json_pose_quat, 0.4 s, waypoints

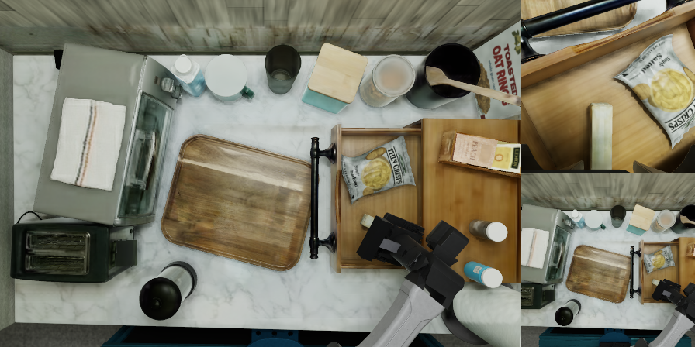R 399 -281 133, 32 22 -92, 89 -40 21, 56. Camera 510 38 1059, 4 1 -100, 1 -100 -1
{"arm": {"position": [0.399, -0.281, 0.133], "rotation": [0.001, -0.814, -0.547, -0.196], "gripper": 0.056}}

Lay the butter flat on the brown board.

{"arm": {"position": [0.414, -0.264, 0.065], "rotation": [0.024, -0.824, -0.533, -0.188], "gripper": 0.058}}
